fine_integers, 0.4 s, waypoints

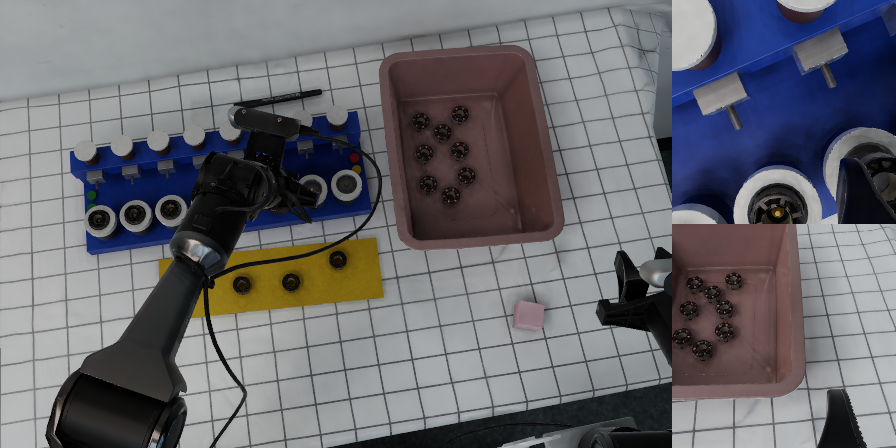R 209 -330 234, 82 -12 -56, -13 -99 1, 37. L 435 56 97, 32 -17 -93, -47 -89 0, 24. Camera 99 40 953, 29 -6 -95, -21 -98 0
20870,-32982,23426,27049,-1705,14367,3703,43462,5561,9716,29141,-7181,5474,2369

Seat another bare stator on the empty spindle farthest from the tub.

20876,-32997,23404,27056,-1727,14354,3760,43329,5538,8142,29245,-7191,5037,1356
